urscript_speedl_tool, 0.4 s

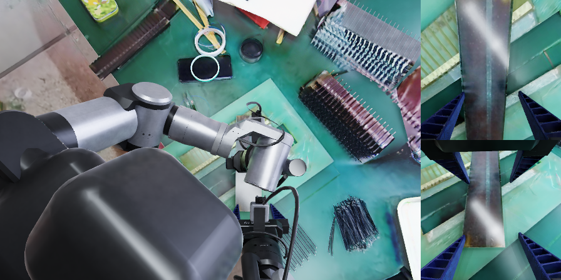R 117 1039 59, -1 70 72, 100 -1 2, 87. L 116 1038 175, -1 98 18, 100 0 2, 87. Camera 1057, 0 97 23, 100 0 0

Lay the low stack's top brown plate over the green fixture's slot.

speedl(in_tool([0.020, 0.000, -0.018, 0.00, 0.00, 0.00]), a=5) # right
rq_move(38) # right
speedl(in_tool([0.007, 0.003, -0.028, 0.00, 0.00, 0.00]), a=5) # left
rq_move(38) # left
